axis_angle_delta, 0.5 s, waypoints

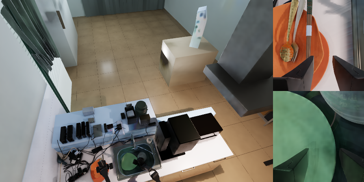R 495 -26 -143, 48 31 -82, -42 -74 -52, 39. L 472 370 173, 45 1 -89, 1 -100 -1, 24. Camera -65 126 2064, 64 -16 -75, -25 -97 0

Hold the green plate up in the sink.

right position: 0.4 0.2 -1.0; rotation: -0.68 -0.07 0.73 0.2; gripper: 4.0
left position: 2.4 2.5 -2.0; rotation: 0.13 0.99 0.06 4.5; gripper: 2.5
